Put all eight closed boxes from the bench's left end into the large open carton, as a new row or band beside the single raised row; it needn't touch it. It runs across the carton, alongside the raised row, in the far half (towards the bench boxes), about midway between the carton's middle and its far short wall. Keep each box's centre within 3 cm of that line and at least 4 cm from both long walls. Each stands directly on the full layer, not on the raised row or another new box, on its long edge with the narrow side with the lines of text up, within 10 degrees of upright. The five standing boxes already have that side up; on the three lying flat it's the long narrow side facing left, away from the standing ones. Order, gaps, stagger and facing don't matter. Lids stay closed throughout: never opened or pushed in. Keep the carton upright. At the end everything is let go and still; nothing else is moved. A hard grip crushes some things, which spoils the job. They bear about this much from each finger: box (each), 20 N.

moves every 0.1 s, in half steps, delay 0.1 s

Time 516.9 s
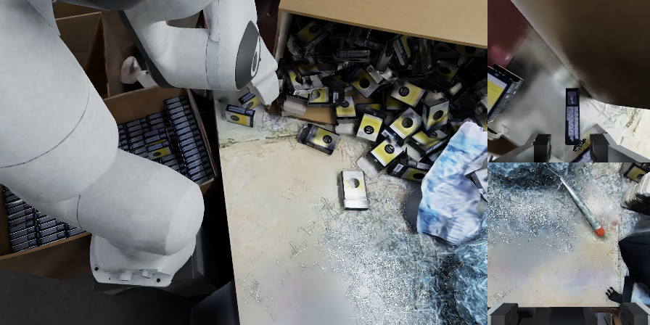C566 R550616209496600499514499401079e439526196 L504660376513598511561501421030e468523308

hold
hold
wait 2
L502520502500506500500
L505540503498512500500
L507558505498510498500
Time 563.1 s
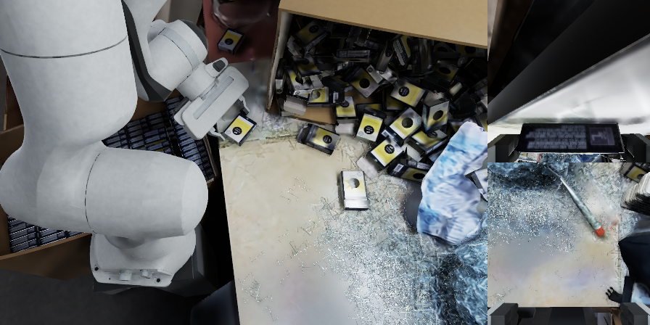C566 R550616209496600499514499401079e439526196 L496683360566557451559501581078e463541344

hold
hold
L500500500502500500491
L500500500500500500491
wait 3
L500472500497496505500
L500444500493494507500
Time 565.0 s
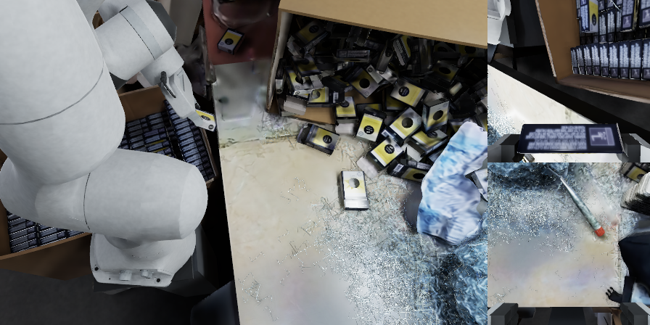C566 R550616209496600499514499401079e439526196 L471669357547576455467562571071e458527322

L441514480465446555500
L444518475465446553500
L449528469469444553500
L451534468471444554500
L457538464474444556500
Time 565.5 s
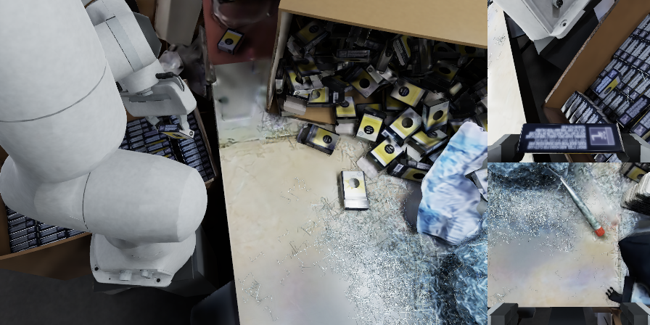C566 R550616209496600499514499401079e439526196 L456676350532581451412545517071e458528325

L458538461475444554500
L461540463479450549500
L463542463480454543500
L478552471486468530500
L488562475490478518500
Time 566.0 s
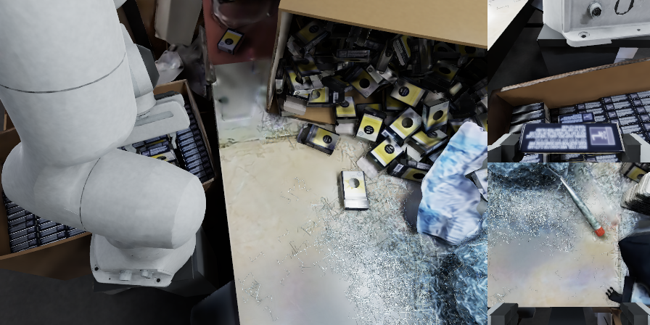C566 R550616209496600499514499401079e439526196 L447687340521582447405504469071e461535335

L501564480495490509500
L504560485
L506532497
L502510502
L499496506
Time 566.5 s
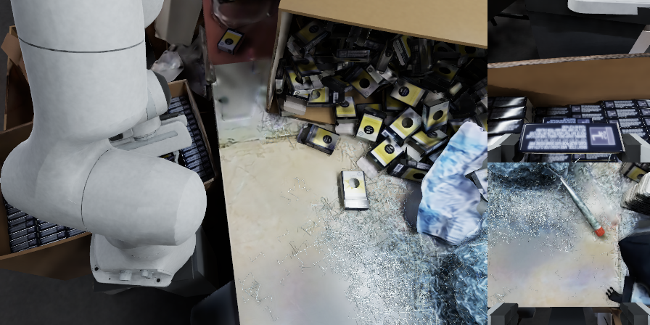C566 R550616209496600499514499401079e439526196 L447698336520582446406499465071e464544347

hold
hold
hold
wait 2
L500518500
L502536500
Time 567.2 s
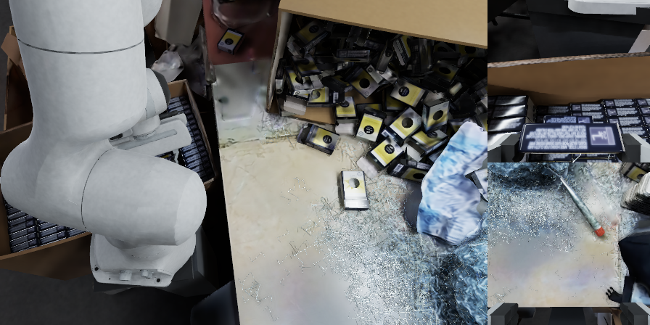C566 R550616209496600499514499401079e439526196 L447698337520582446406500465071e464547349

L502562500
L502572500
L502564500
L502550500
L504530497
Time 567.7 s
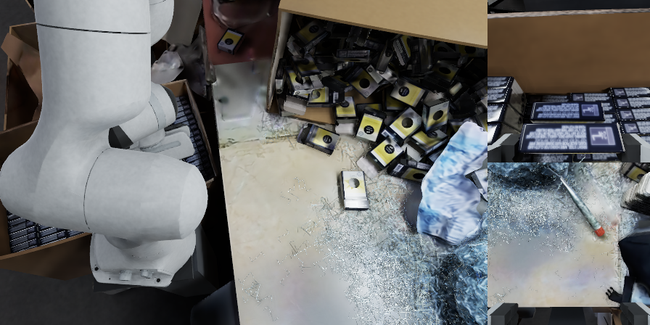C566 R550616209496600499514499401079e439526196 L447713336520581445406499465071e463558358

L505520495
L503510495502498500507
L502506500502498500507
L500504500502500500505
hold
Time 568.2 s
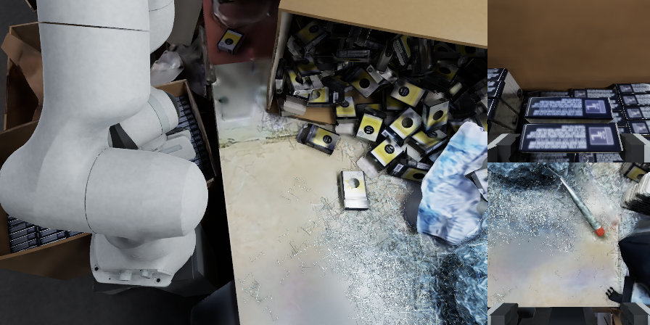C566 R550616209496600499514499401079e439526196 L447715335520582446406500465076e461562360

hold
hold
hold
hold
hold
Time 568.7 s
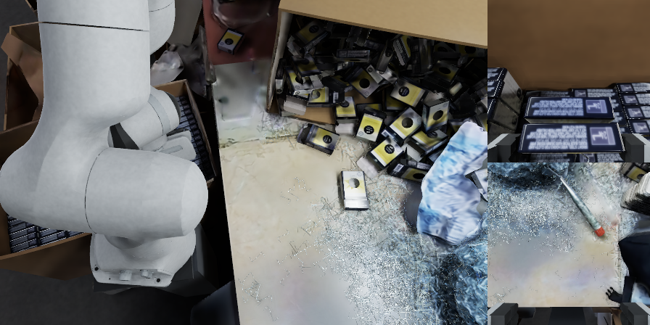C566 R550616209496600499514499401079e439526196 L448716335520582446406500465076e462559358

hold
L495470511
L493442521
L490408532499504496500
L490402532501508494500
L491408536512530484484
L493414537523552475484
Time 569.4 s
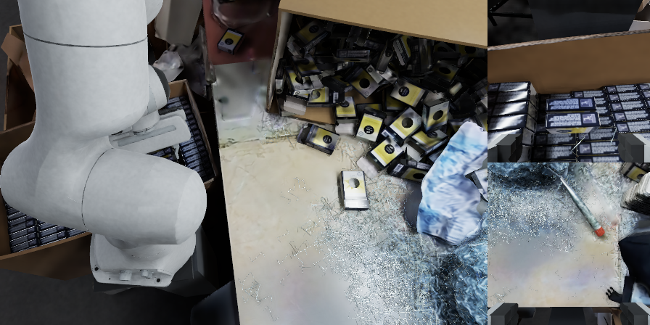C566 R550616209496600499514499401079e439526196 L446696344520583449403509476066e463543345

L498416541532570469494
L498418543536582467507
L498422545537584473500
L498426543533584477500
L513436561530586482519
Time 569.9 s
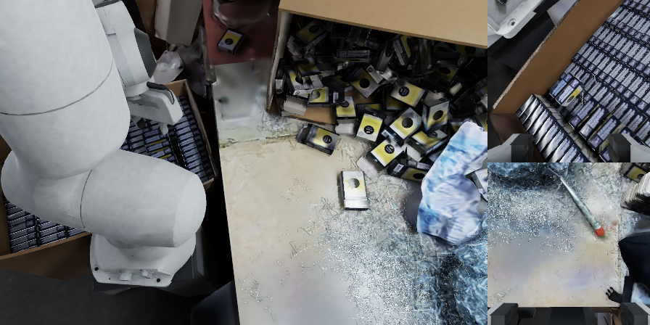C566 R550616209496600499514499401079e439526196 L445675358512593466422530555059e458528323

L525446581528586484519
L544472601523574491509
L551492608518560498500
L554504612516554500500
L554504614514552500500
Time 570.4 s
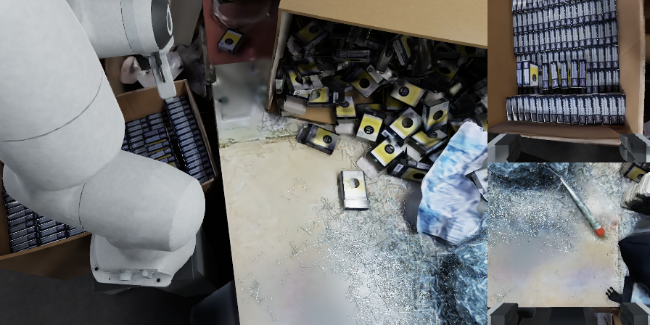C566 R550616209496600499514499401079e439526196 L457668384501599483478517596078e461527320

L554502612512548498500
L554502612510544499500
L554502614510540499500
L554500614508538501500
L554500612508538499500
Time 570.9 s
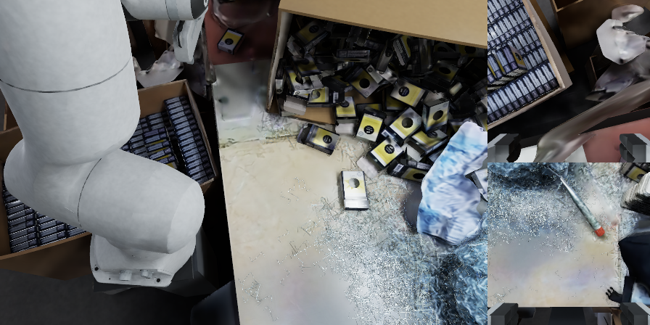C566 R550616209496600499514499401079e439526196 L472668415498600495520506598078e468535335

L554502612508536499500
L543502593506528497500
L535500574503522495500
L517498534499512496500
L503498508
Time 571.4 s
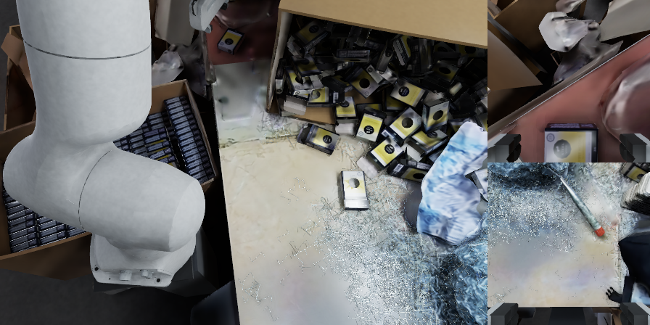C566 R550616209496600499514499401079e439526196 L482669436500600500543500590078e472544345

L497500494
hold
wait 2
L500522498
L500548498
L500570500
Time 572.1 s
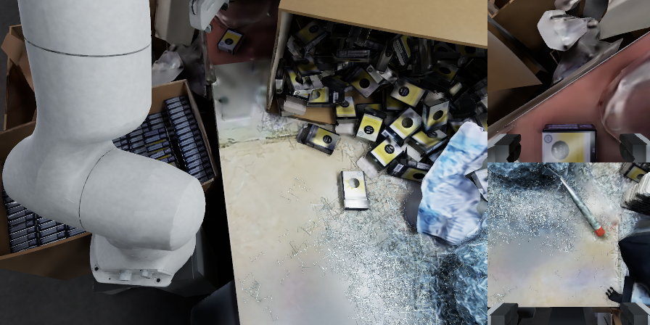C566 R550616209496600499514499401079e439526196 L482673435500600499543501590078e472546347

L501568504
L508546503
L516530498
L525514492
L527506488
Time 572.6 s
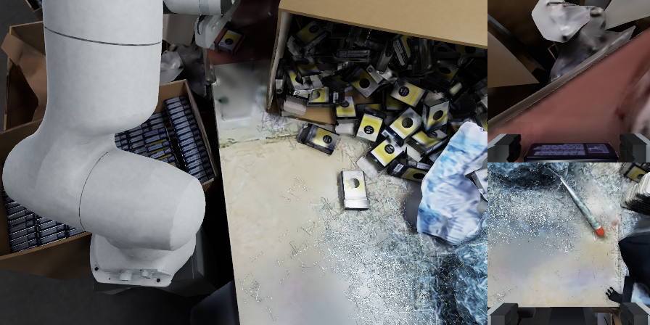C566 R550616209496600499514499401079e439526196 L485685434500600499544500590078e474552352

L515500492502500502491
L502500498502500502491
L494500501
hold
hold
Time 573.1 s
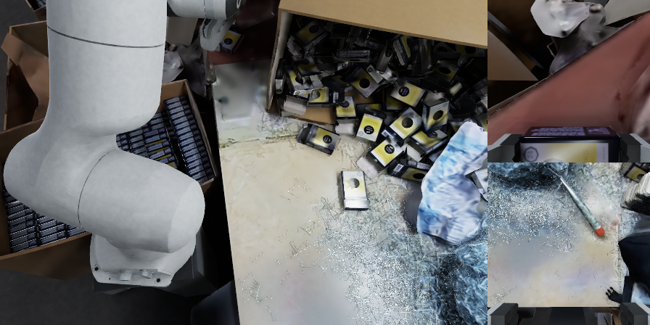C566 R550616209496600499514499401079e439526196 L487685433500600500544500590071e476552351

hold
hold
hold
hold
hold
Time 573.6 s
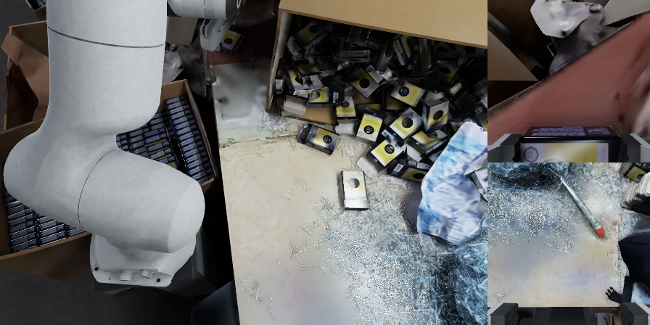C566 R550616209496600499514499401079e439526196 L487685433500600500544500590071e476552351

hold
hold
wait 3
L500470500
L500438500
L501408494502500488500
